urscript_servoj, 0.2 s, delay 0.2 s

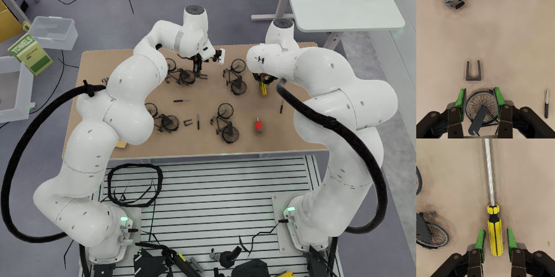R joints 48 19 -37 -118 14 132 4, 574 -291 37, 0 0 -100, -1 -100 0, 29. L joints -36 45 8 -67 -6 112 72, 644 12 46, -1 0 -100, -98 18 1, 38. Camera -143 4 1028, 41 -2 -91, -5 -100 0
servoj([0.8348, 0.3281, -0.6494, -2.0540, 0.2519, 2.3074, 0.0784]) # right
rq_move(163) # right
servoj([-0.6305, 0.7932, 0.1423, -1.1741, -0.1091, 1.9621, 1.2534]) # left
rq_move(135) # left

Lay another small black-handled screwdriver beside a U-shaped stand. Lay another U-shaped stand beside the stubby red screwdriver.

servoj([0.9202, 0.0648, -0.7380, -2.2720, 0.0466, 2.3198, 0.3518]) # right
rq_move(195) # right
servoj([-0.6393, 0.4330, 0.1704, -1.7305, -0.0851, 2.1657, 1.2693]) # left
rq_move(104) # left
